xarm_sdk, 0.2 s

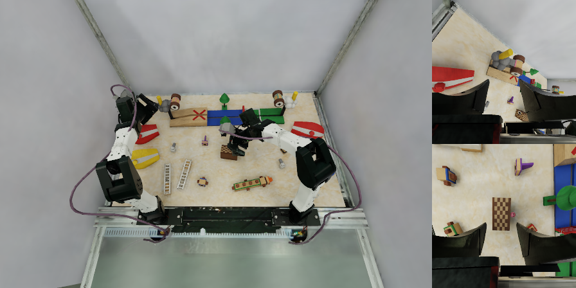R 316 -40 96, 9 64 -76, 99 -15 -1, 72. L 466 354 214, 90 -7 -44, 24 -74 62, 72. Camera -156 12 972, 49 4 -87, 1 -100 -4
right.set_servo_cartesian([316.1, -40.3, 96.5, -179.5, -40.1, 81.3])
right.set_gripper_position(681)
left.set_servo_cartesian([466.4, 353.6, 214.3, 125.2, -40.5, 60.7])
left.set_gripper_position(684)

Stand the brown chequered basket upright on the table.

right.set_servo_cartesian([314.0, -43.3, 77.7, -179.7, -39.8, 81.0])
right.set_gripper_position(682)
left.set_servo_cartesian([466.4, 353.7, 214.4, 125.1, -40.5, 60.8])
